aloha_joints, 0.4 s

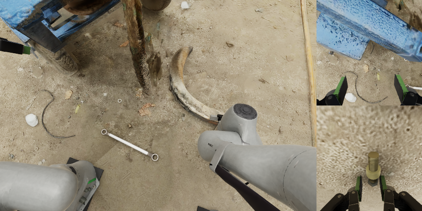R joints 9 5 6 -158 0 147 2, 298 -222 17, -27 -6 -96, 22 -97 0, 37. L joints 12 -50 24 -151 5 128 29, 348 521 391, 48 0 -88, 2 -100 1, 88. Camera 164 -6 838, 31 10 -95, 33 -95 0
[0.204, -0.875, 0.416, -2.629, 0.085, 2.228, 0.505, 1.00, 0.162, 0.084, 0.097, -2.762, 0.007, 2.559, 0.044, 0.42]

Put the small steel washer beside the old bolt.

[0.204, -0.875, 0.416, -2.629, 0.085, 2.228, 0.505, 1.00, 0.161, 0.072, 0.097, -2.764, 0.006, 2.550, 0.041, 0.42]
